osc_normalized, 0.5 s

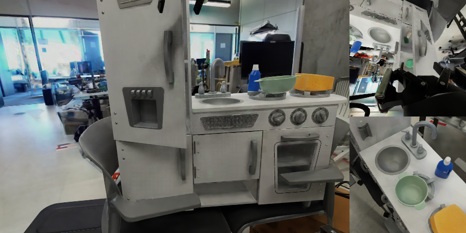R 678 234 342, 74 4 -67, -8 100 -2, 88. Camera 211 407 215, 92 -30 -24, -32 -95 -5

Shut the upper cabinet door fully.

[0.247, -0.265, -0.003, 0.005, 0.000, -0.050, -1.00]
